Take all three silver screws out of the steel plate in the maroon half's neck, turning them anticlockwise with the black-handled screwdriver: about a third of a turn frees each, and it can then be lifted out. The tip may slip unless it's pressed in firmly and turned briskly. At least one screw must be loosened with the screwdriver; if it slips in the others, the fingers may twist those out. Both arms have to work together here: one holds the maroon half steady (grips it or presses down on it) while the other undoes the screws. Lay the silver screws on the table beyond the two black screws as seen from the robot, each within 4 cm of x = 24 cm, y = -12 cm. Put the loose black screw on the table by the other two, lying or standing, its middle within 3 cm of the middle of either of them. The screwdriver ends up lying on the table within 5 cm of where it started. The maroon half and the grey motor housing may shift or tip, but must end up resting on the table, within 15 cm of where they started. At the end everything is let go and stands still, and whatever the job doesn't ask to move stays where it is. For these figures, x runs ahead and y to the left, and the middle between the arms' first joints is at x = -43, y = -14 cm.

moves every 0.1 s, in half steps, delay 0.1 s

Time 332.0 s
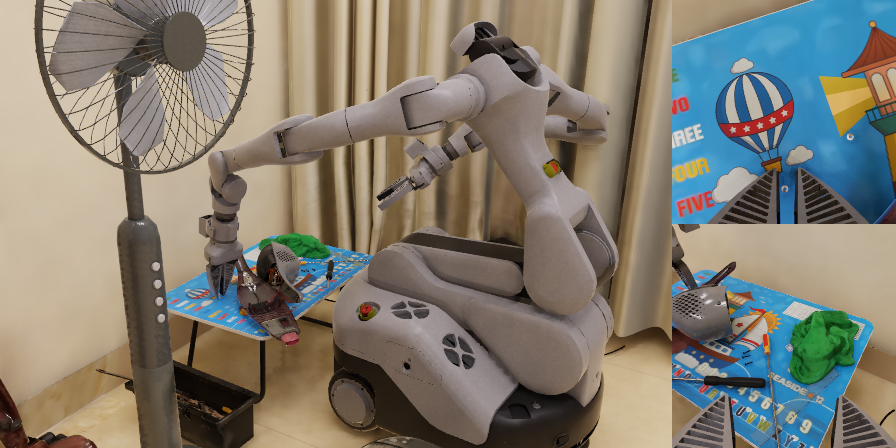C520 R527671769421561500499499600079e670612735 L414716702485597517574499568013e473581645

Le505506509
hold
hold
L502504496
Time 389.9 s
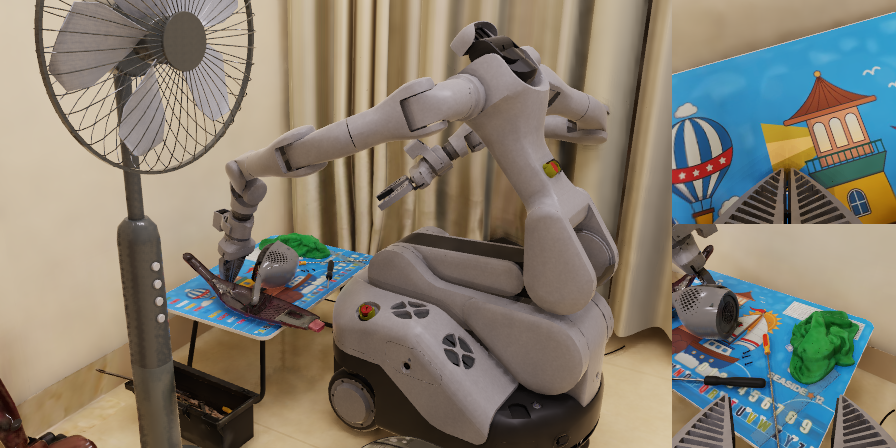C520 R527671769421561500499499600080e670612735 L417716720475594525572500570002e473587642

L500500500
L500498500
L502498490
L502498490
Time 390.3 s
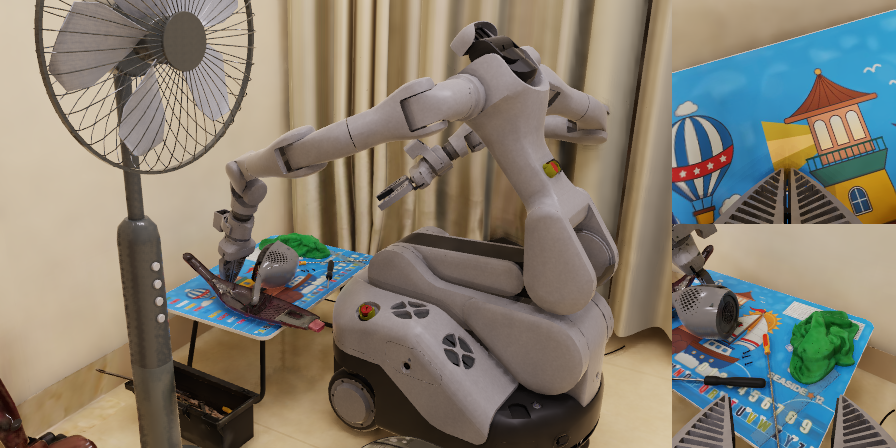C520 R527671769421561500499499600080e670612735 L418716719475594525572500570002e473587641

L502498496
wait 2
L501496503
L501494503
L501492503
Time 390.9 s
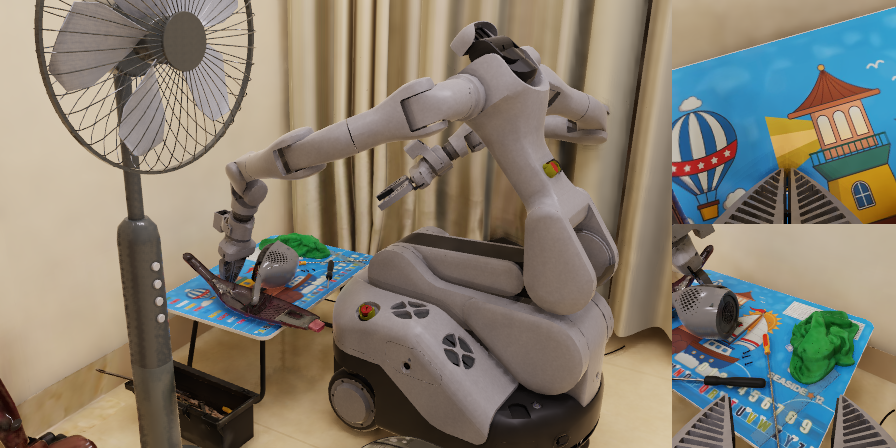C520 R527671769421561500499499600080e670612735 L418716718475594525571500570002e472588639

L500492500
L497494505
L494496513502502501500
L494496522
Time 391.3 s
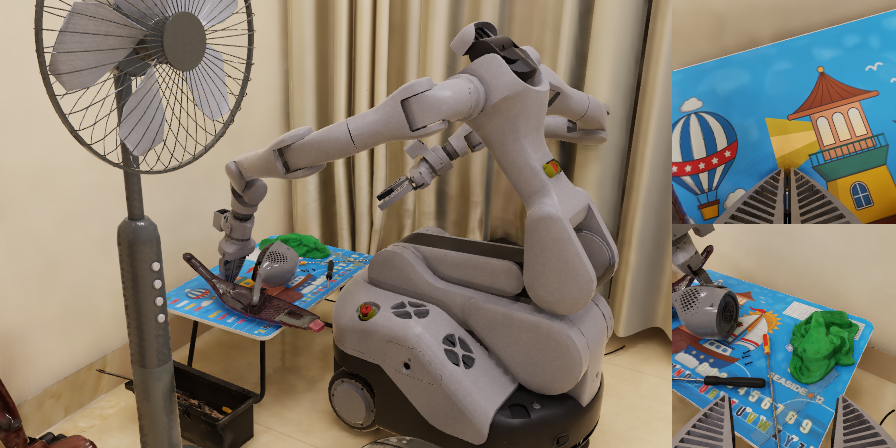C520 R527671769421561500499499600080e670612735 L418716719475594525571500570002e472587640

L493498525502504501500
L491496529
L491496529503502504500
L493494530e510498527
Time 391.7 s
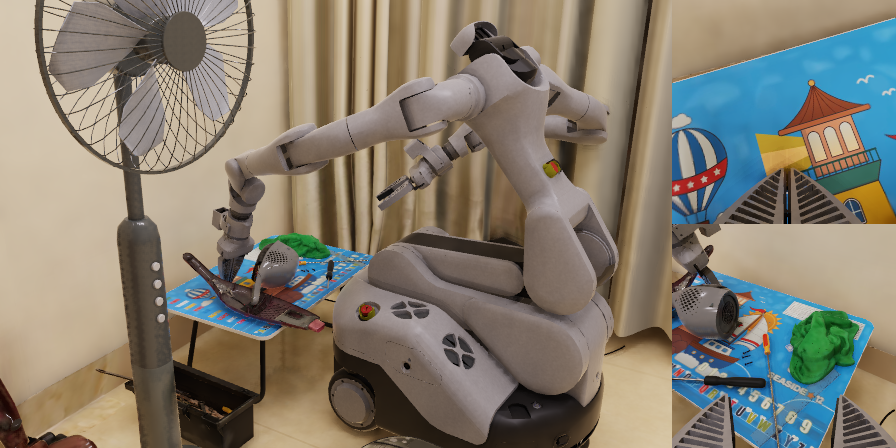C520 R527671769421561500499499600080e670612735 L416716723476593527573499569002e474587645

L492498527503504504500
L494498528
L495496529504502502500
L497494530505500504500
